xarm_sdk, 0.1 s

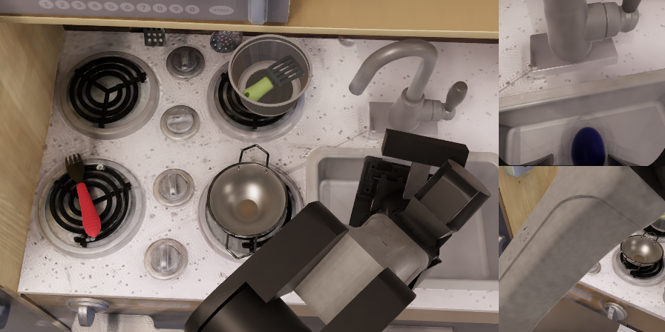R 381 -300 -41, 68 -10 -73, -17 -99 -2, 63. Camera 70 -128 798, 41 2 -91, 5 -100 0
arm.set_servo_cartesian([380.5, -299.9, -40.9, -178.6, -43.4, -10.5])
arm.set_gripper_position(721)

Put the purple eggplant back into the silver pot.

arm.set_servo_cartesian([394.4, -310.7, -43.4, -180.2, -45.0, -9.5])
arm.set_gripper_position(738)
